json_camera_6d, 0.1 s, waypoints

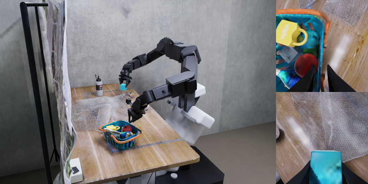R -125 -50 2103, -20 95 -23, -94 -12 32, 45. L -40 181 1532, -39 75 54, 71 -13 69, 23. Camera 824, 0 -94 -34
{"right": {"position": [-0.125, -0.050, 2.103], "rotation": [-0.273, -0.276, -0.922, -0.941, -0.122, 0.316], "gripper": 0.045}, "left": {"position": [-0.040, 0.181, 1.532], "rotation": [-0.591, -0.650, 0.478, 0.708, -0.134, 0.694], "gripper": 0.023}}

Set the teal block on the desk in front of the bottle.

{"right": {"position": [-0.145, -0.063, 2.141], "rotation": [-0.274, -0.279, -0.920, -0.941, -0.117, 0.316], "gripper": 0.000}, "left": {"position": [-0.048, 0.184, 1.543], "rotation": [-0.590, -0.651, 0.477, 0.716, -0.148, 0.683], "gripper": 0.024}}
